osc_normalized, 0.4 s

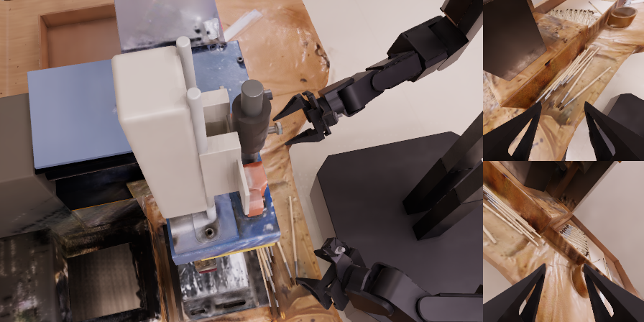R 397 -109 90, 95 20 -23, 30 -73 62, 60. L 423 205 92, 60 -52 -61, -73 -67 -15, 67. Camera 602 386 1019, -9 -43 -90, -98 21 0

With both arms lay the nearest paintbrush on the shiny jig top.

[-0.108, 0.387, 0.011, -0.486, -0.159, 0.334, 0.18, -0.004, -0.067, 0.019, 0.220, 0.175, -0.615, 0.02]
